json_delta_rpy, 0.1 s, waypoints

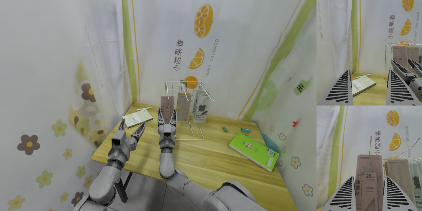R 673 -26 201, 95 -4 31, -5 -100 1, 84. L 558 155 203, 99 -15 0, -15 -99 0, 105. Base. Camera 50 28 673, 82 0 -58, 0 -100 0

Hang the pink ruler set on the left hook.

{"right": {"position": {"x": -0.4, "y": -0.2, "z": -2.1}, "rotation": {"roll": -0.2, "pitch": 0.3, "yaw": -0.1}, "grip": 0.88}, "left": {"position": {"x": -0.2, "y": 0.2, "z": -0.1}, "rotation": {"roll": 0.3, "pitch": 0.1, "yaw": 0.0}}, "base": {"forward": 0.3, "left": -0.6, "turn_left": -0.1}}
